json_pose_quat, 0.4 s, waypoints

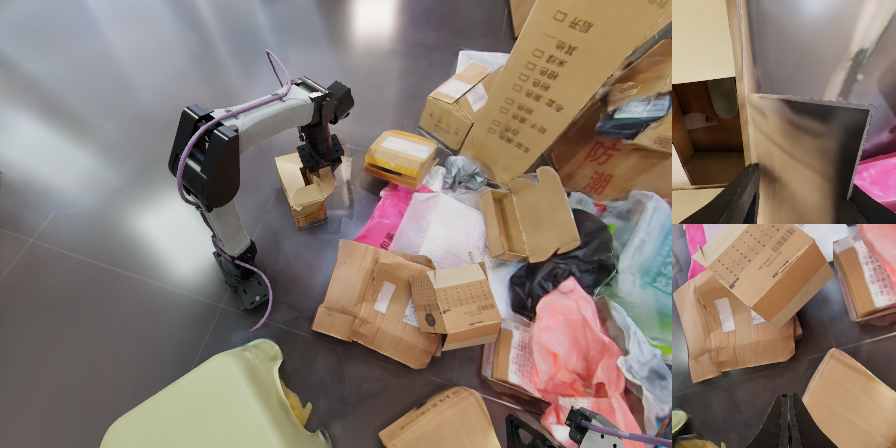R 251 -213 292, 36 49 -79, 39 -85 -35, 0. L 304 395 135, 6 -6 -100, 98 -21 7, 32. Camera 76 -18 810, 23 36 -90, 84 -54 0
{"right": {"position": [0.251, -0.213, 0.292], "rotation": [0.226, -0.934, -0.154, -0.229], "gripper": 0.000}, "left": {"position": [0.304, 0.395, 0.135], "rotation": [0.040, 0.777, 0.628, 0.006], "gripper": 0.032}}

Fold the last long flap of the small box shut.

{"right": {"rotation": [0.226, -0.934, -0.154, -0.230]}, "left": {"position": [0.290, 0.404, 0.156], "rotation": [0.038, 0.778, 0.626, 0.027], "gripper": 0.010}}
